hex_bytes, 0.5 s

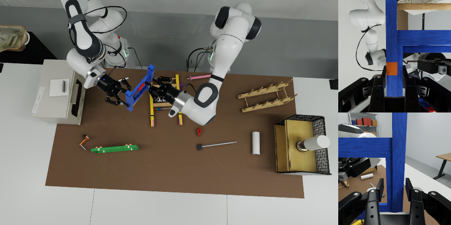R -181 988 330, 80 16 -58, -59 -4 -81, 43. L -96 994 435, -81 11 58, -59 -4 -81, 29. Camera 1449, 0 96 27, 100 0 0

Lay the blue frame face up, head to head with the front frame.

7FA80C6AC7F97FF8078167FD7FD80280D7FB80EFFD
